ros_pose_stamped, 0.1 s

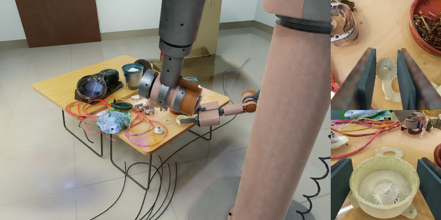R 419 -46 29, 78 56 -27, 58 -81 0, 52. L 504 -7 61, 47 -41 -78, -65 -76 0, 17. Camera -161 687 653, 58 -62 -53, -73 -69 0
right_pose: {position: {x: 0.4187, y: -0.0462, z: 0.0289}, orientation: {x: -0.759, y: -0.244, z: -0.575, w: 0.184}}
right_gripper: {position: 0.0521}
left_pose: {position: {x: 0.5042, y: -0.0069, z: 0.0615}, orientation: {x: 0.885, y: -0.330, z: 0.308, w: 0.115}}
left_gripper: {position: 0.0168}

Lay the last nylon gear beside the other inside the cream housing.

right_pose: {position: {x: 0.4161, y: -0.0474, z: 0.0260}, orientation: {x: -0.761, y: -0.246, z: -0.573, w: 0.182}}
right_gripper: {position: 0.0469}
left_pose: {position: {x: 0.4731, y: -0.0276, z: 0.0773}, orientation: {x: 0.842, y: -0.427, z: 0.291, w: 0.154}}
left_gripper: {position: 0.0125}
